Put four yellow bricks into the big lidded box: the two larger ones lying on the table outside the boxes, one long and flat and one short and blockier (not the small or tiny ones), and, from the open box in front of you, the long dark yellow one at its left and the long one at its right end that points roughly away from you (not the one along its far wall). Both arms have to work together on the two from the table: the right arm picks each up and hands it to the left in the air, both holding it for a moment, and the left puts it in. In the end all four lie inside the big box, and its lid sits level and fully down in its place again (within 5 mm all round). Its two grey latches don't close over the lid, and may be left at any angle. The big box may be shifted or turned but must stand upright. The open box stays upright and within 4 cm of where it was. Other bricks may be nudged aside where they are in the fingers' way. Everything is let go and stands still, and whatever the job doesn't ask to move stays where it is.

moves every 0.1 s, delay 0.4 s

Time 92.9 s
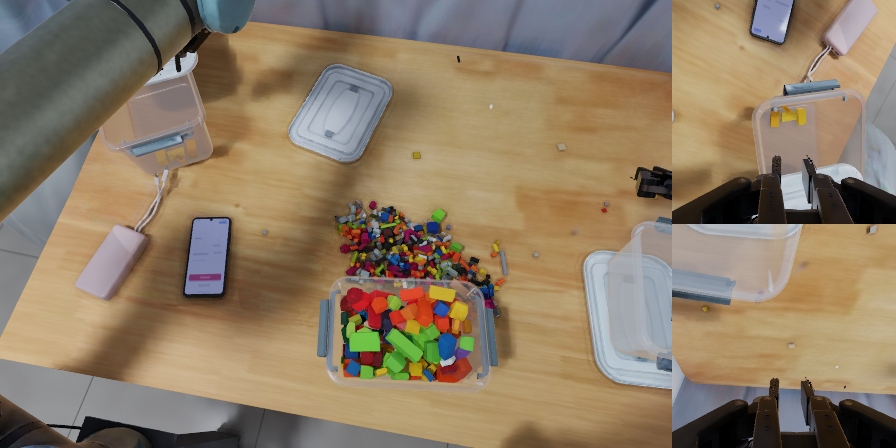C565 R627654343502571571400500503022 L431636385469595506407472475021

L503498502
hold
hold
L500502501499499502500
L498507502498498506500
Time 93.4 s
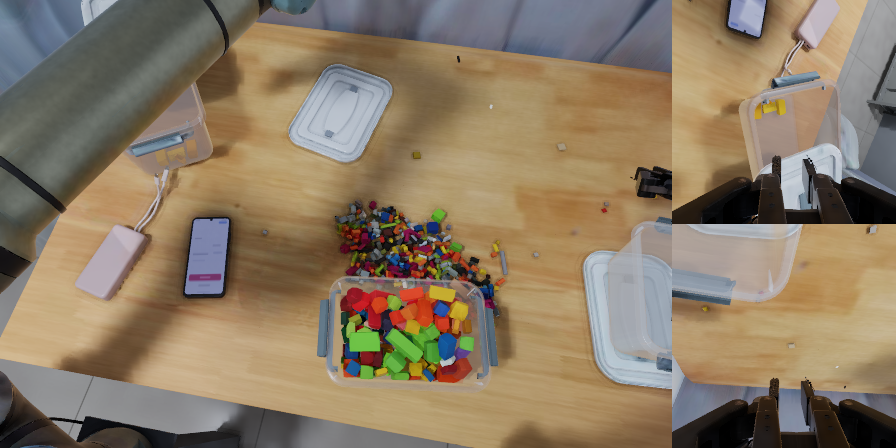C565 R627654343502571571400500503022 L436631388451587505414453480021

L496514504496497511500
L493520506494497517500
L492523509493497522500
L492525512493498527500
L494525515493500529500
L497525518493503531500
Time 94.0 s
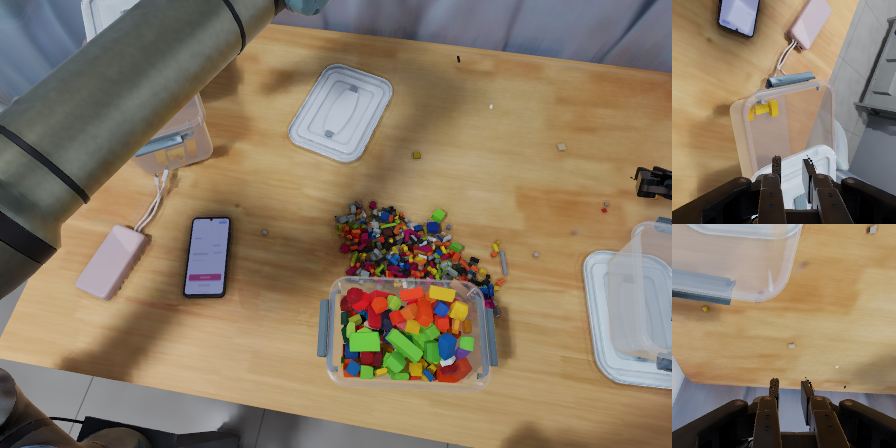C565 R627654343502571571400500503022 L434635388441581500421442480021

L501524522494506531500
L505525525494509530500
L509525527495511527500
L512525527495512524500
L514525526495512520500
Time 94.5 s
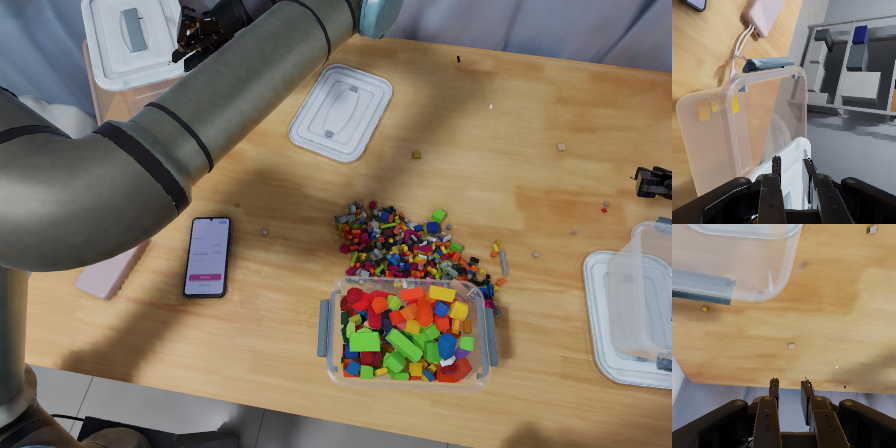C565 R627654343502571571400500503022 L431645394414551494451414486021

L514523523495511516500
L512519517496509512500
L509513511498506507500
L505507505499503503500
L502503501
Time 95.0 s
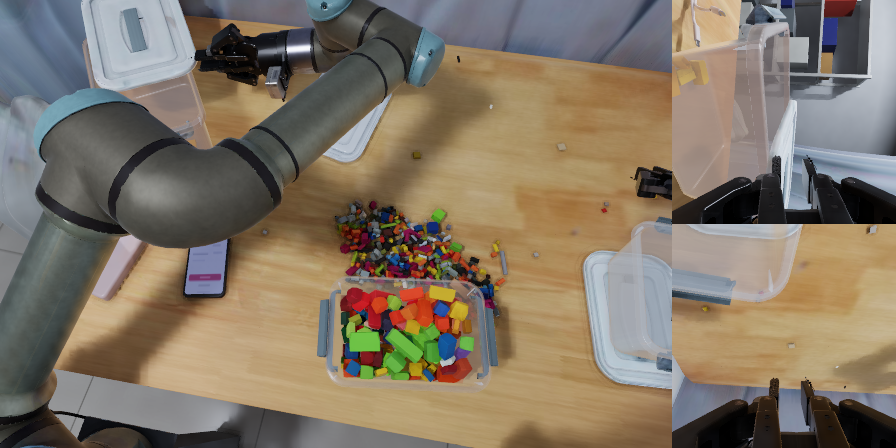C565 R627654343502571571400500503022 L436656407401511509488401499021

hold
hold
hold
hold
hold
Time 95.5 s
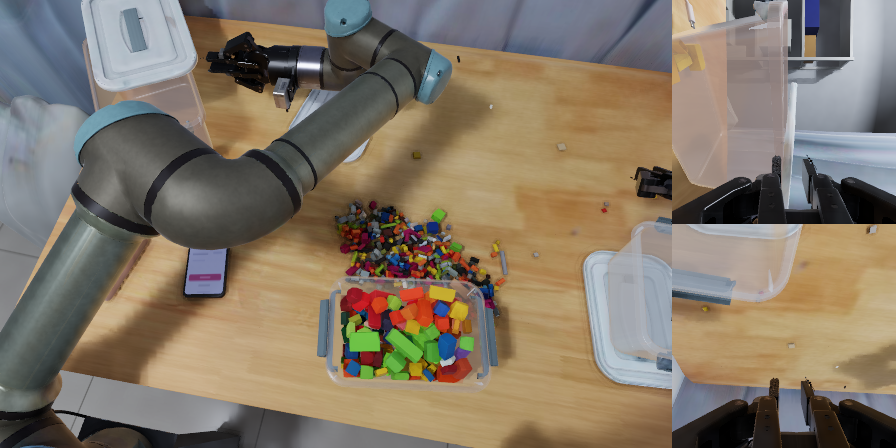C565 R627654343502571571400500503022 L438660409401505514495400501021

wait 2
L495499501
L489500502
L489500502
L488500501
L489500501
L490500501
L491500501
L491500501
